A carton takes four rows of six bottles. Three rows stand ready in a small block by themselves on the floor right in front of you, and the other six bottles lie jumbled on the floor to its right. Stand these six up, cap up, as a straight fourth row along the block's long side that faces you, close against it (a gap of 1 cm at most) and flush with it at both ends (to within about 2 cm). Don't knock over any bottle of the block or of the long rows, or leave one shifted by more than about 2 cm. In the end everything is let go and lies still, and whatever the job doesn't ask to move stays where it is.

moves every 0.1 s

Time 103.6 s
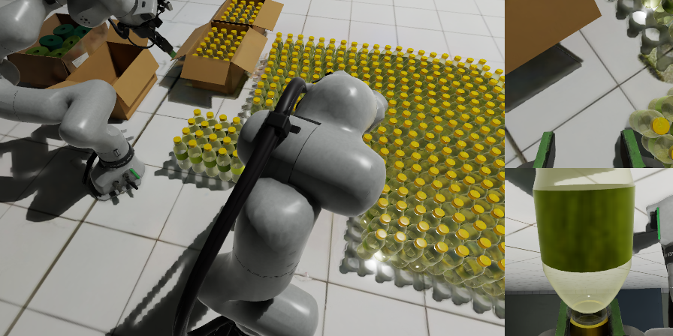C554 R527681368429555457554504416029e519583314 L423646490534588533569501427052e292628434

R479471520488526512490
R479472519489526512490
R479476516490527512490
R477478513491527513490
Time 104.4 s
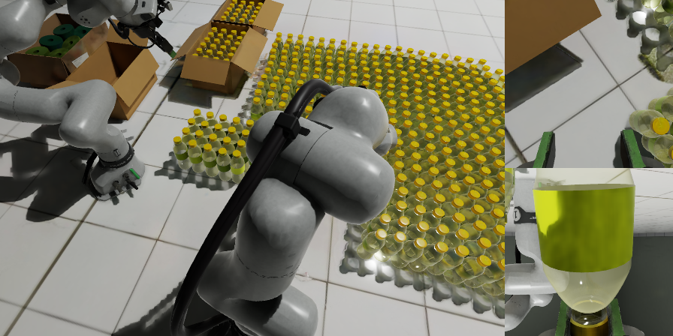C554 R515676382405530496505504400029e522583312 L423646490534588533569501427052e292628434

R477489505495529511490
R477490503496529511490
R477492502497529511490
R478494502498529511490
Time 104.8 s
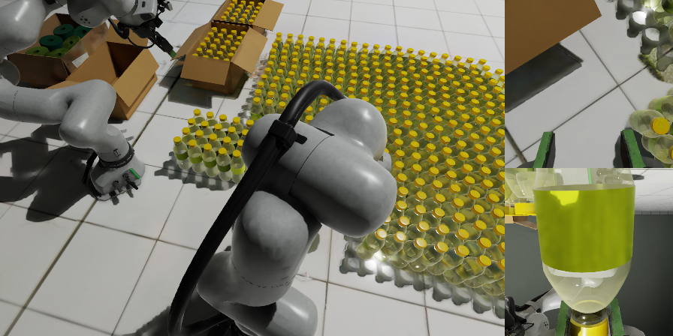C554 R510677385404521519481504402029e520580307 L423646490534588533569501427052e292628434

R479497502499529510490
R480499501501528510490
R481502501502528510490
R481504502503527509490
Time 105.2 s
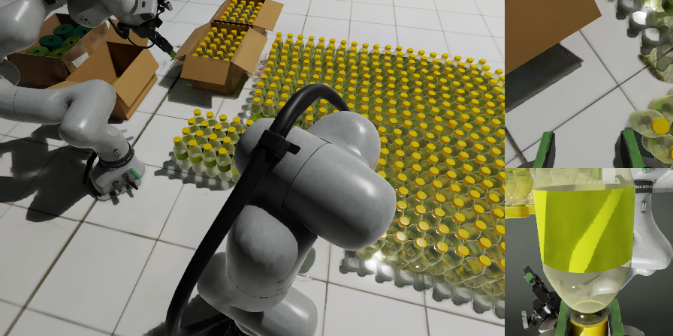C554 R506680388412512546454501411029e518578302 L423646490534588533569501427052e292628434

R481506504504525508490
R482506504503521507490
R484503503503516505490
R487501504502511504490
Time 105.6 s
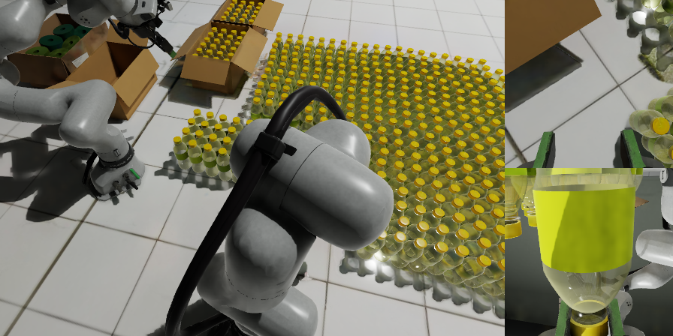C554 R502686391426503568432501426029e516578302 L423646490534588533569501427052e292628434

R490499505501507503490
R492498506501505503490
R492499506500504503490
R492499505500503503490
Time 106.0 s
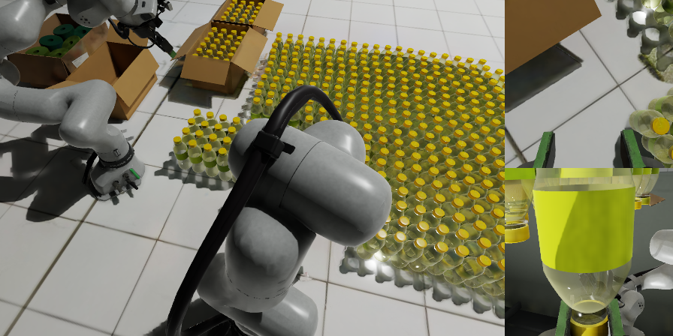C554 R501687393431502572428501431029e516578303 L423646490534588533569501427052e292628434

R491500505
R491501505
R492499504
R493497503
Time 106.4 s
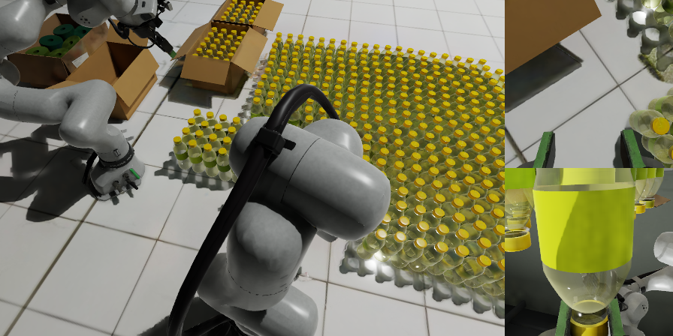C554 R500688393432501573427501432029e516579304 L423646490534588533569501427052e292628434

R494495502
R495494502
R495494502
R495494502
R495494502
R495493502
R495493502
R495493502
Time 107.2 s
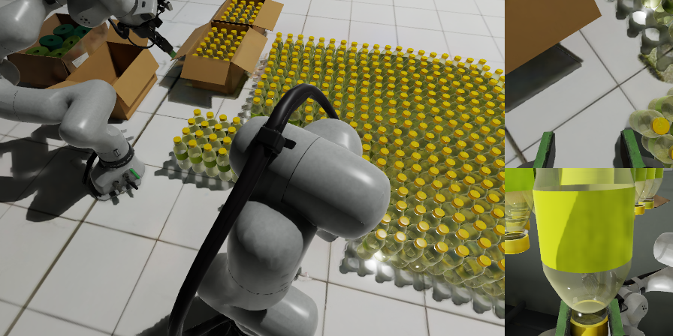C554 R500689394432501573427501432029e517579305 L423646490534588533569501427052e292628434

R496494502
R497494502
R497494502
R497494502
R497494502
R497494502
R497494502
R498494502
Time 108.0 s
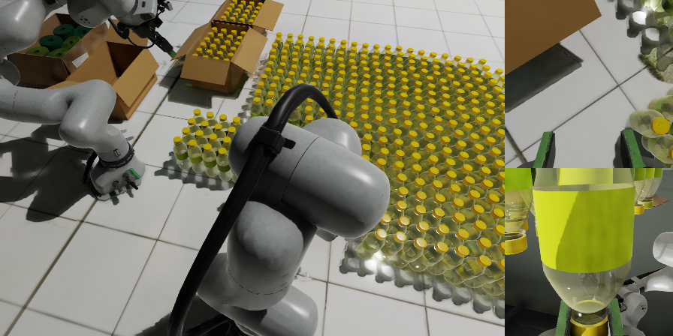C554 R499689394432501573427501432029e516579305 L423646490534588533569501427052e292628434

R499494501
R500495500
R500495500
R500495499
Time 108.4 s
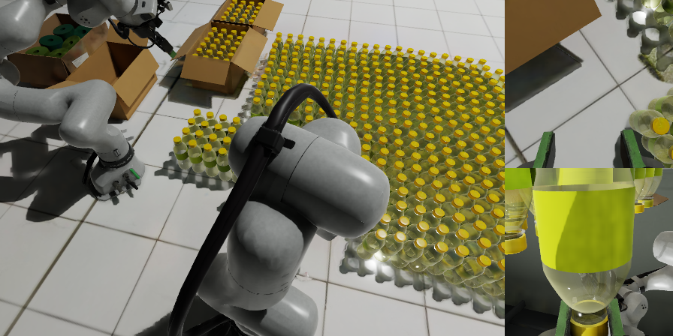C554 R499688394432501573427500432029e516579305 L423646490534588533569501427052e292628434

R500496499
R500496499
R500496499
R500496499
R497499514
R495502528501500501490
R494503526
R494511528
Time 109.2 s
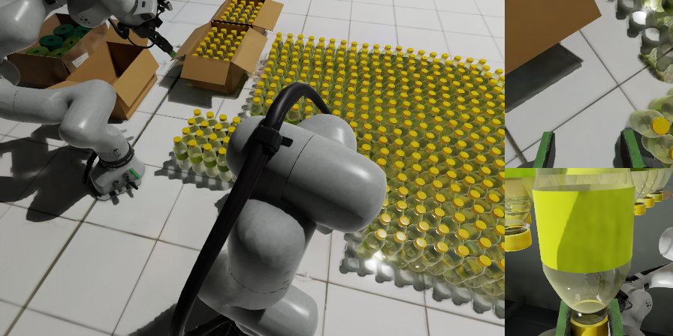C554 R498686399432499573427501432029e516579306 L423646490534588533569501427052e292628434

R496518529
R498523526
R499525523
R500526516
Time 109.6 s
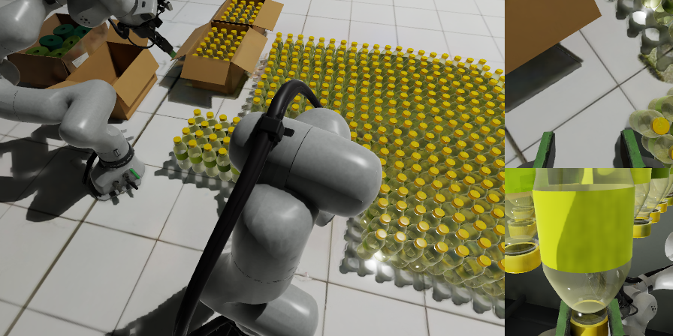C554 R496689407432498573427500432029e517582313 L423646490534588533569501427052e292628434

R501525510
R502523506
R502521503
R501518502
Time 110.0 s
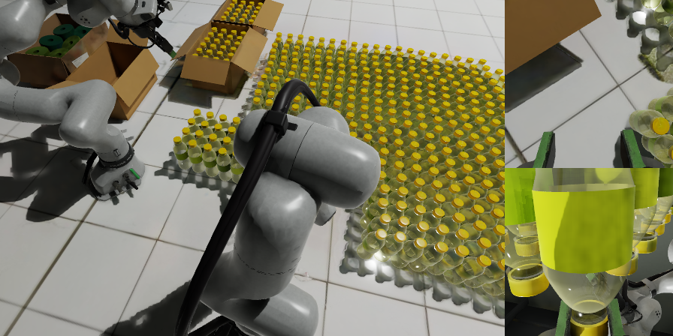C554 R496692408431499573427498431029e518584316 L423646490534588533569501427052e292628434

R501515502501500497490
R501513502502500497522
R501511501502500497522
R501510501502500497522
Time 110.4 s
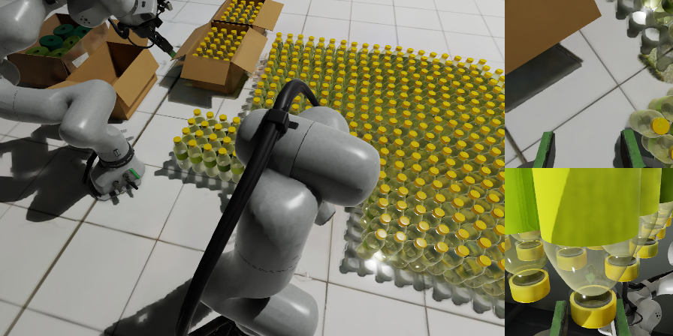C554 R496693409431499573427498431036e519585317 L423646490534588533569501427052e292628434

R501511500501500497516
R501512498501500497506
R500513497
R500513497
R500514497
R500514497
R500514497
R500514497
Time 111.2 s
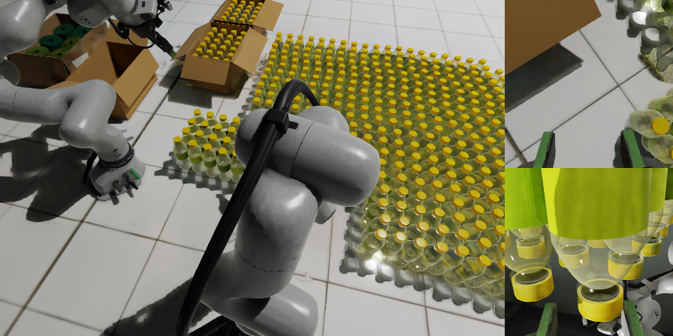C554 R496693409431498572428499431052e519585318 L423646490534588533569501427052e292628434

R501514497
R504507494
R507499491
R512486486495501495500
